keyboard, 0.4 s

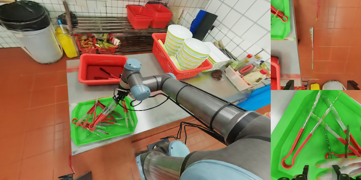R 3 652 324, -16 98 -14, -67 -21 -71, 41. L -437 341 159, -15 88 45, -94 1 -34, 87. Camera 776, 14 83 54, 99 -17 0

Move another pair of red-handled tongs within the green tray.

R> a48 r5 s38 i2 q32 l1 x1
